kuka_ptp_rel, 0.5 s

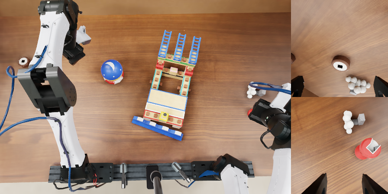R joints -30 49 47 -53 -2 -2, 202 -363 192, 50 -27 -82, -47 -88 0, 41. L joints 3 138 132 -88 -23 42, 448 340 123, -8 38 -92, -65 -72 -24, 75. Camera 61 29 780, 30 -1 -95, -2 -100 0

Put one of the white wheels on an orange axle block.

R: GRIP(39.8)
L: PTP_REL {A1 4.80, A2 1.35, A3 -4.51, A4 0.57, A5 -1.38, A6 7.70}
L: GRIP(76.4)
